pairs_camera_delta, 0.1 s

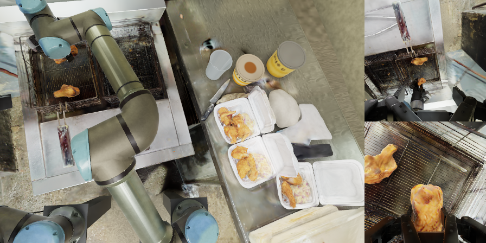R -498 -287 925, -19 20 96, -64 -77 3, 50. L -466 -56 518, -19 -22 96, -98 -1 -19, 87. Camera 965, 16 -25 -96

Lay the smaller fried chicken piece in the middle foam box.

R: position x=+4 y=-1 z=-10 grip=-1
